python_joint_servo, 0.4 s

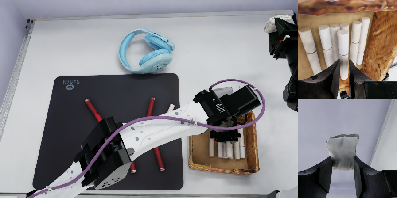R joints -14 99 49 47 -11 90, 503 -357 218, 100 -5 -6, -6 1 -100, 37. L joints -64 143 129 -50 1 -62, 219 -227 41, 17 -39 -90, -7 -92 39, 14. Camera 10 -17 737, 44 5 -89, 2 -100 -4
right.servo_j([-0.247, 1.736, 0.861, 0.821, -0.187, 1.571])
right.gripper.move(0.037)
left.servo_j([-1.125, 2.500, 2.248, -0.872, 0.018, -1.087])
left.gripper.move(0.014)

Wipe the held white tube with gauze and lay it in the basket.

right.servo_j([-0.247, 1.738, 0.862, 0.816, -0.193, 1.573])
right.gripper.move(0.000)
left.servo_j([-1.124, 2.502, 2.246, -0.870, 0.028, -1.086])
left.gripper.move(0.000)
